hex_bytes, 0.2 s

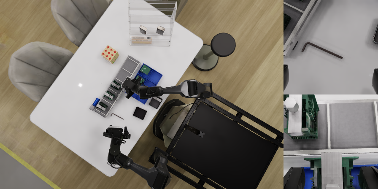R -81 1053 116, -44 85 28, 54 0 84, 50. L -150 1006 -160, -3 85 52, 99 11 -12, 79. Camera 1187, 0 100 5, 100 0 0

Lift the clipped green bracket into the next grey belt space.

81885680D7F68018079B48008008008008008001B2
